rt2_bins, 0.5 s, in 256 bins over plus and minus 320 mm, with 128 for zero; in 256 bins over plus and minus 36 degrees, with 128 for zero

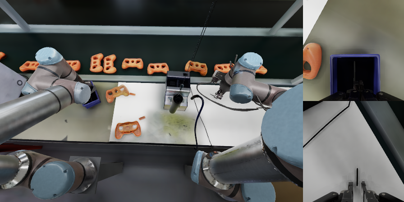R 445 -367 25, 0 0 -100, 85 -52 0, 17. L 413 402 63, 0 0 -100, -47 88 0, 3. Camera 78 -3 757, 40 3 -92, 4 -100 -2

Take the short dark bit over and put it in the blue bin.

0 128 128 126 128 128 129 225 128 128 121 128 128 128 254
